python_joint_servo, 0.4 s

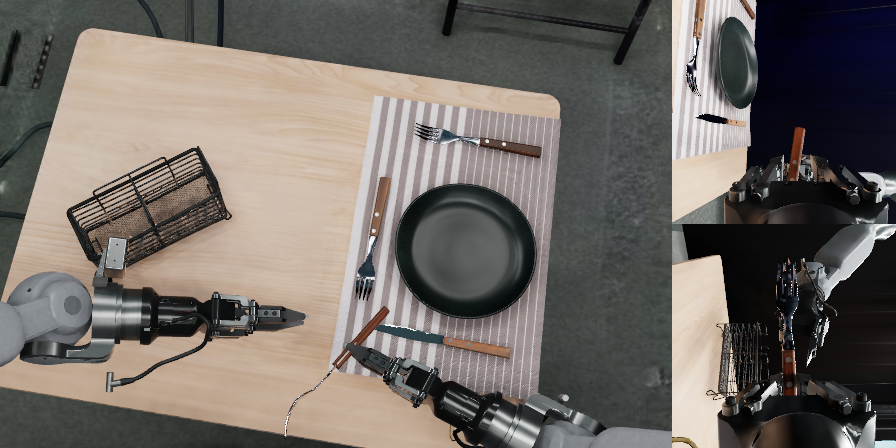R joints 20 38 -116 109 -32 -9 56, 333 11 192, 32 95 2, -2 -1 100, 14. L joints -32 -18 107 -108 -136 27 37, 355 84 209, 18 -96 -21, 5 -21 98, 30. Camera 119 -5 1285, 32 5 -95, 16 -99 0
right.servo_j([0.344, 0.667, -2.021, 1.911, -0.566, -0.157, 0.972])
right.gripper.move(0.014)
left.servo_j([-0.550, -0.315, 1.864, -1.883, -2.378, 0.473, 0.651])
left.gripper.move(0.030)

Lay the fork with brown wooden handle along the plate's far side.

right.servo_j([0.350, 0.659, -2.024, 1.852, -0.566, -0.101, 1.005])
right.gripper.move(0.000)
left.servo_j([-0.694, -0.017, 1.871, -2.082, -2.413, 0.535, 0.382])
